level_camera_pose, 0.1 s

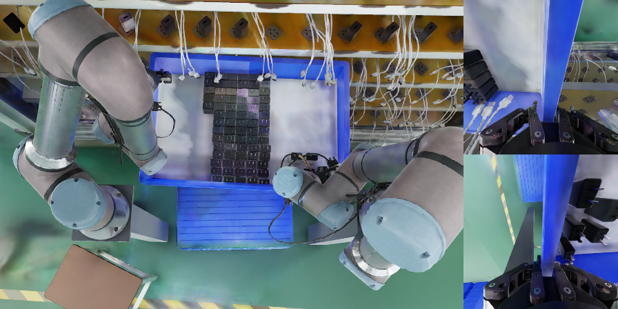R 302 1305 192, 55 83 4, 4 -8 100, 18. L -246 1293 571, 4 82 57, -100 1 5, 40. Camera 1151, 0 97 23, 100 0 0
R575826298555583504504492600018 L438823393504582557400501505040

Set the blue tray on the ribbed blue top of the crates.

R575826298555583504504492600000 L438823394504581558400501505000
